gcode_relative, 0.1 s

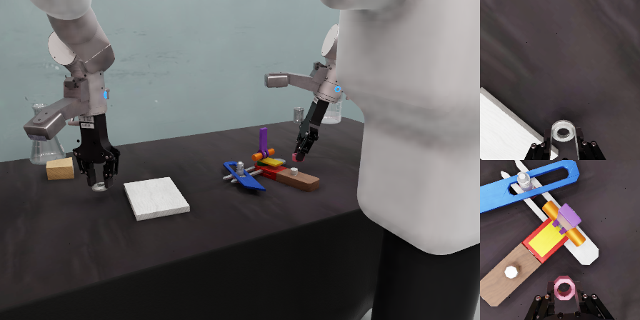R 448 -106 46, 14 30 -94, 90 -44 0, 27. L 498 341 40, 0 0 -100, 71 71 -1, 32. Camera -321 454 366, 83 -44 -34, -46 -89 0

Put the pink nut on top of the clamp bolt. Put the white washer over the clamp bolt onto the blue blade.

T1 G91 G1 X6.9 Y4.3 Z3.2 A3.6 B-1.1 C3.9 S0.0
T2 G91 G1 X-0.8 Y-15.3 Z3.6 A0.4 B-0.4 C2.9 S0.0
